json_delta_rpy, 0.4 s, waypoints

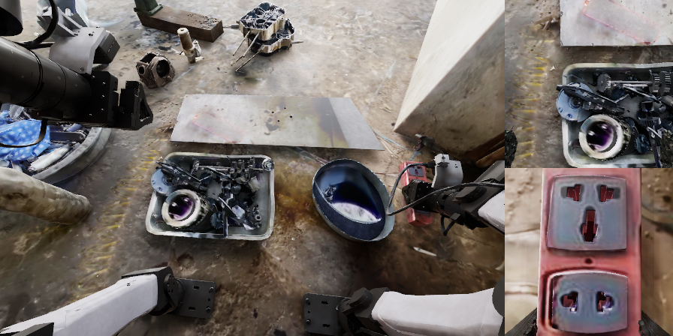R 300 -401 14, 53 -5 -84, -9 -100 0, 47. L 273 247 305, 46 1 -89, 0 -100 -1, 94. Camera 58 -7 557, 46 9 -88, 10 -99 -5

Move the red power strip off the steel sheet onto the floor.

{"right": {"position": {"x": -1.7, "y": -2.1, "z": -9.1}, "rotation": {"roll": 0.0, "pitch": 0.8, "yaw": -0.1}, "grip": 0.11}}
